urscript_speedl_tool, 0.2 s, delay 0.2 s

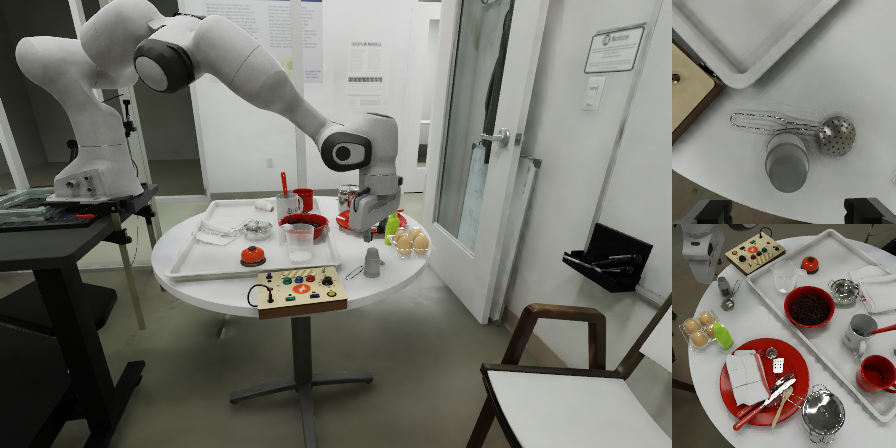R 99 322 786, 0 100 0, 57 0 82, 56. Camera 441, 0 35 94, 100 0 0

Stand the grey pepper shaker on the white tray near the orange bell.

speedl(in_tool([-0.030, 0.011, 0.005, 0.01, -0.01, -0.02]), a=5)
rq_move(71)
